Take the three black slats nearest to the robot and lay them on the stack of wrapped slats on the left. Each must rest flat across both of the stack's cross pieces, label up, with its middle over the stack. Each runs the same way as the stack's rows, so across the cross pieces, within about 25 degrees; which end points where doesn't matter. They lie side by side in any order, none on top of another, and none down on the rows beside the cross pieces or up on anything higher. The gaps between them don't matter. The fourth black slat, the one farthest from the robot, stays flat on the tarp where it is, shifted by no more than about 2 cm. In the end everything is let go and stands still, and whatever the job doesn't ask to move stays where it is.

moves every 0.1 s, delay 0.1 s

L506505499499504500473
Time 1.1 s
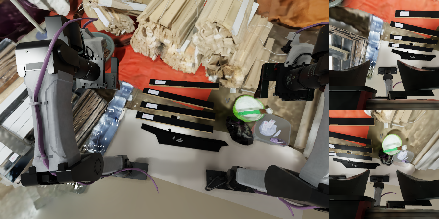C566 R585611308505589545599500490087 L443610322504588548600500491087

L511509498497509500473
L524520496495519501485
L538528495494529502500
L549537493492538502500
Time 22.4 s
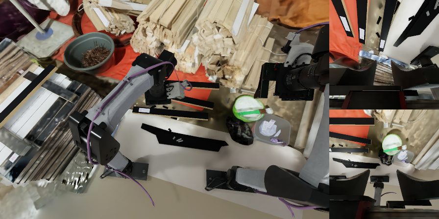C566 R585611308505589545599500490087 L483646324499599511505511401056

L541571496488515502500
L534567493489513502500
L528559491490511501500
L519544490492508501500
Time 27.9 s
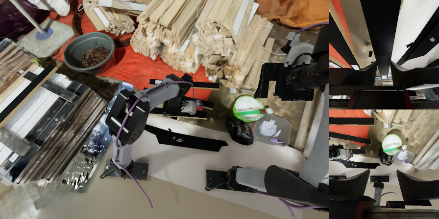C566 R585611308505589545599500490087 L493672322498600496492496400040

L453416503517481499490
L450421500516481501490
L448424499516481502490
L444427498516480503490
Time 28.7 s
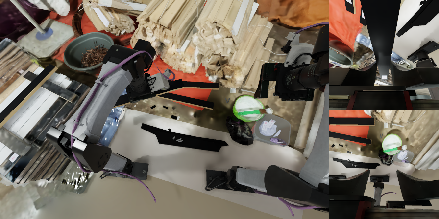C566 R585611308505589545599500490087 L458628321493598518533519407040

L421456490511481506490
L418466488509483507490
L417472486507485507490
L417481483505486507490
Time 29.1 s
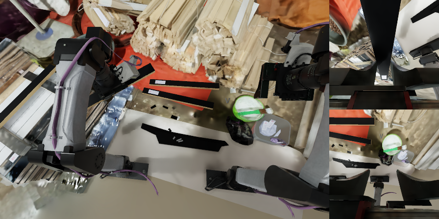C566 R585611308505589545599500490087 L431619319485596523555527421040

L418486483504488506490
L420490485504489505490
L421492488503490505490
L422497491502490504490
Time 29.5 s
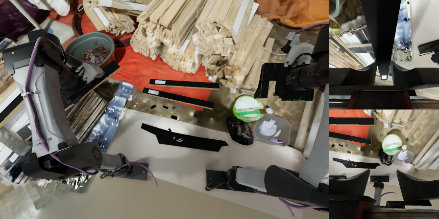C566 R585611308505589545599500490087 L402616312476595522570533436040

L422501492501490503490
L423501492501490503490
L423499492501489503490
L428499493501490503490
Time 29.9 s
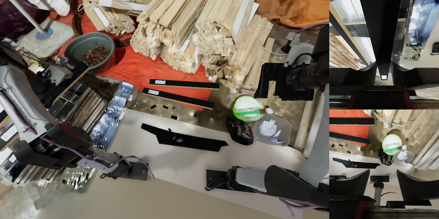C566 R585611308505589545599500490087 L374618309471594518579534449040

L433501492501490502490
L456511494498494498490
L475519496497497495490
L492519499496500494490
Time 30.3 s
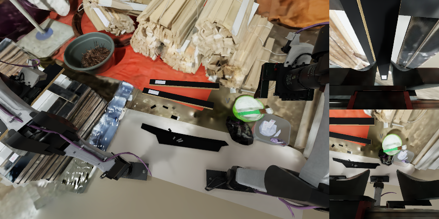C566 R585611308505589545599500490087 L355623307471595513585532458040

L499514501498501495490
L501504500
L501499499
L501499499
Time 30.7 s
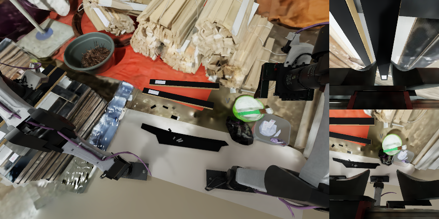C566 R585611308505589545599500490087 L355626307475596512586528457040

L501499499
L501499499
L501499499
L501499499
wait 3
L500501499
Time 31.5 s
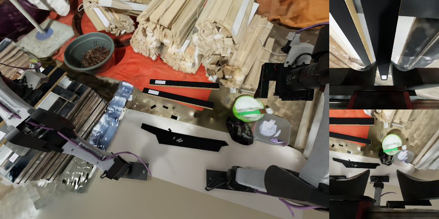C566 R585611308505589545599500490087 L355626307475596512586527457040

L500503499
L501503499499500500516
L501503499499500500516
L501503499499500500515
L501503499
L501503499
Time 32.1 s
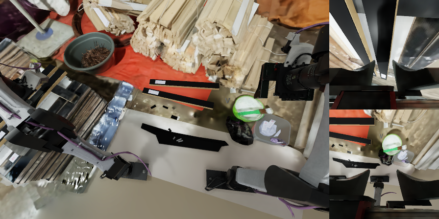C566 R585611308505589545599500490087 L355626307475596512586527456055

L501503499
L501502499
L501492499501500502500
L500482499502500505500
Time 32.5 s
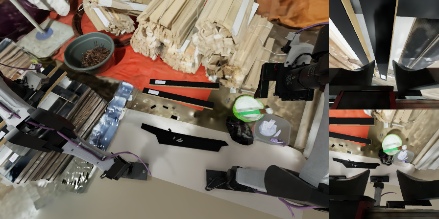C566 R585611308505589545599500490087 L355628307476596511586526456055

L513468503504503509500
L526455507506506512500
L552457512505511509500
L572470519502516504500
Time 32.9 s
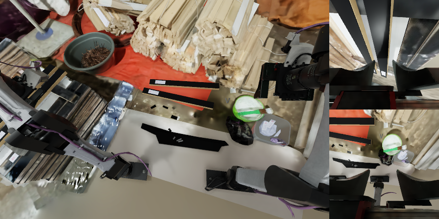C566 R585611308505589545599500490087 L362618309470594517581535453055

L581487522499519500500
L581498522497518498500
L580504519496517497500
L581506517496516497500
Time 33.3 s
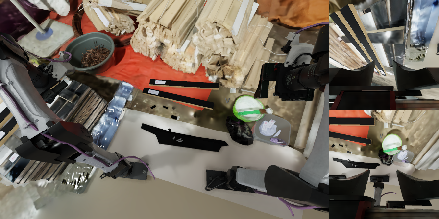C566 R585611308505589545599500490087 L389615318476594523567534433055

L580512515496515497500
L579516515496515497500
L577522515495514497500
L575525516495514498500
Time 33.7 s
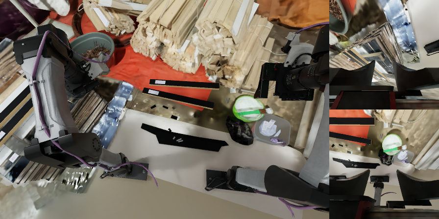C566 R585611308505589545599500490087 L418620325485596523549527417055

L572531516495514498500
L571534515495514498500
L569539514494513498500
L569544515492514498500
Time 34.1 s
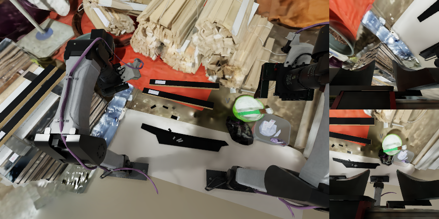C566 R585611308505589545599500490087 L443630331492597522531524408055

L569550516490514499500
L570552515489515499500
L571552514489516499500
L571551513490516499500
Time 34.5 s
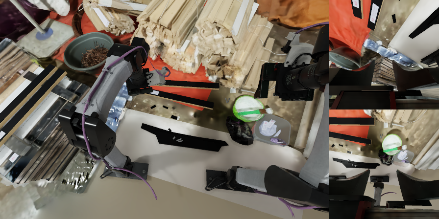C566 R585611308505589545599500490087 L465645337496599515511515402055

L573549515491516499500
L575544519493517498500
L575541520494517498500
L573541520493518499500
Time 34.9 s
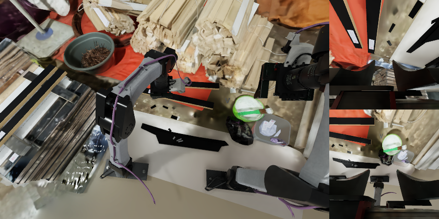C566 R585611308505589545599500490087 L488662342498600505492505400055

L564537516494516499500
L555534512494515500500
L539524506495511500500
L530517505497509499500
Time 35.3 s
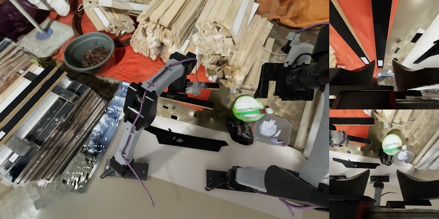C566 R585611308505589545599500490087 L506673348498600501477500403055

L518510501497506499500
L512507500498504500500
L508506498498502500500
L507507497
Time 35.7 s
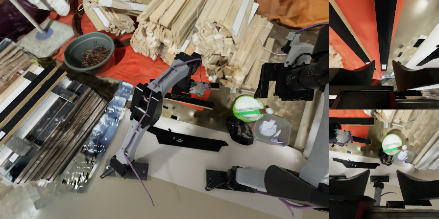C566 R585611308505589545599500490087 L509673349499600501474500403055

L506507496497502500500
L506507496497502500500
L506507497
L504504498
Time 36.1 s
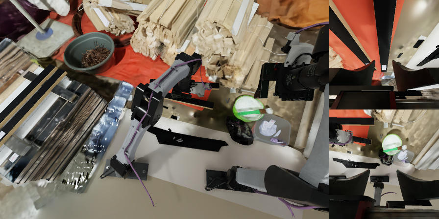C566 R585611308505589545599500490087 L510675349499600499473498404055

L502501499
hold
hold
hold
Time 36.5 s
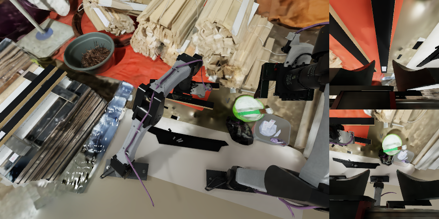C566 R585611308505589545599500490087 L510675348499600498472498404055

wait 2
L498509497
L496519494
L494527492
L495521493
L500510500
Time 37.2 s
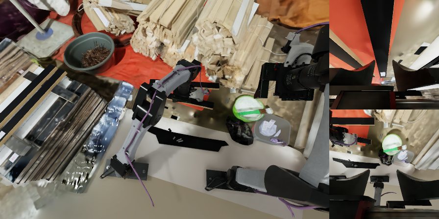C566 R585611308505589545599500490087 L509686347498600496472495404055

L502505504
L502502504
L502502503
L502502503
L502502503
L502502503
L502502503
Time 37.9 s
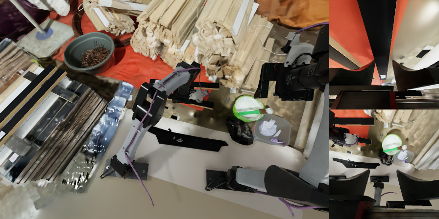C566 R585611308505589545599500490087 L510686347498600497472496404055

L501501502
hold
hold
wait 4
L500500500501500500460
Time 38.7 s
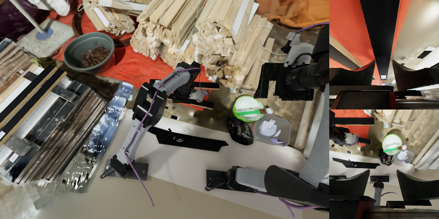C566 R585611308505589545599500490087 L510687347499600497472497404055

L500500500501500500460
L499500499500500501461
L498500498500500501460
L499500498500500501460
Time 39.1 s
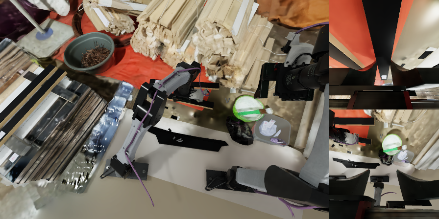C566 R585611308505589545599500490087 L510687348499600498472498404040

L499492498
L498485498
L494466498502498500490
L491447498504496499490
L478427497509490497490
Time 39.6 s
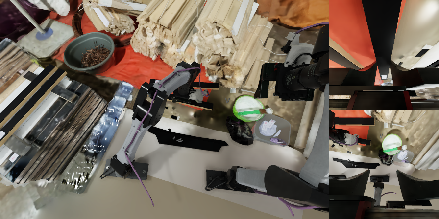C566 R585611308505589545599500490087 L508686345495600493472492404040

L466408498516485495490
L454400494519480495490
L443405491519477497490
L438417488516476499490
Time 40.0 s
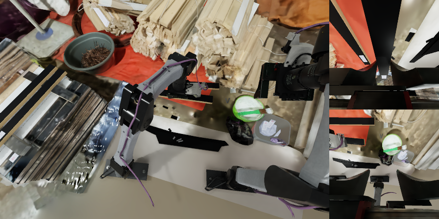C566 R585611308505589545599500490087 L499660343502600507486507401040

L436425483514476501490
L435429482514475502490
L434429481515475502490
L429434479514475503490
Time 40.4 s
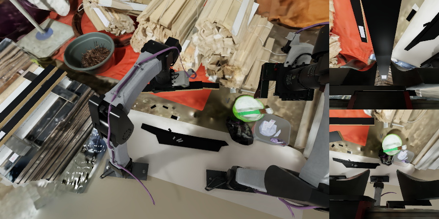C566 R585611308505589545599500490087 L481639337498598518508518402040

L426438478513474503490
L422445477512474504490
L420450476512474504490
L418456475512475503490
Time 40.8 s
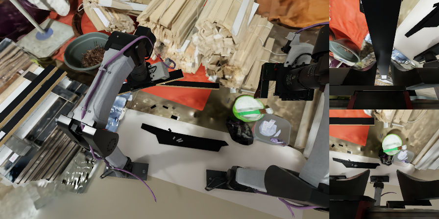C566 R585611308505589545599500490087 L461626331490597522528523407040

L416461471511476503490
L415471468507478503490
L416481465503480504490
L418491464500482503490
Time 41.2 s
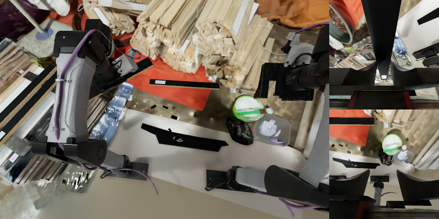C566 R585611308505589545599500490087 L429616323481595525557531424040

L421497464499484502490
L423497465500485501490
L425496467501486500490
L425496469501487500490
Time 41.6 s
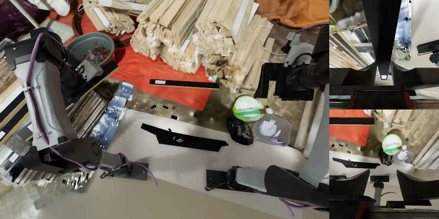C566 R585611308505589545599500490087 L402617311476596517574529439040

L424497474501487500490
L428498478501488500490
L433498480501489500490
L454506486500493498490
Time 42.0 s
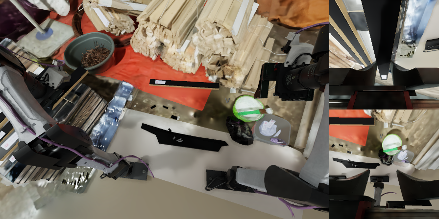C566 R585611308505589545599500490087 L376619303476596511585527454040

L473515490498496494490
L490515495498500494490
L496510498500501495490
L499501497
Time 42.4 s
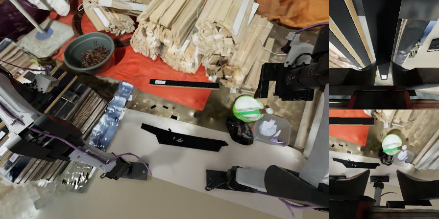C566 R585611308505589545599500490087 L369626301482598507587519456040

L500499496
L500498495
L500498495
L500497495
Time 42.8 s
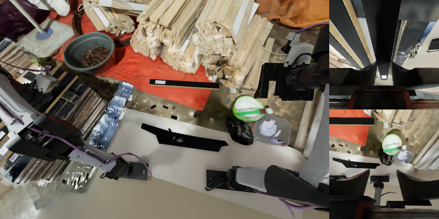C566 R585611308505589545599500490087 L369626301483598508587519455040

L500497494
L500497496
L500497497
L501497499
L501497499
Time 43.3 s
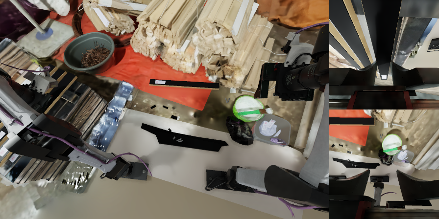C566 R585611308505589545599500490087 L369626300483598508588518455040

L500497499
L500497499
L500497500
L500497500
L500497500
L500497500
L500497500
L500498500
L500498500
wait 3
L501500500
L501502500
L501503499500500500516
L501503499500500500516
L501504499499500500515
L501507500
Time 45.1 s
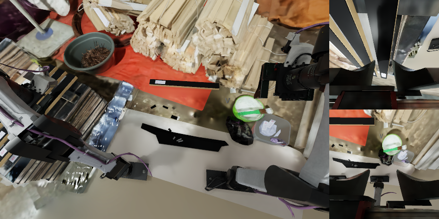C566 R585611308505589545599500490087 L370624300482598509587520456055

L500509500
L500510500
L500509500
L500501500499500500500
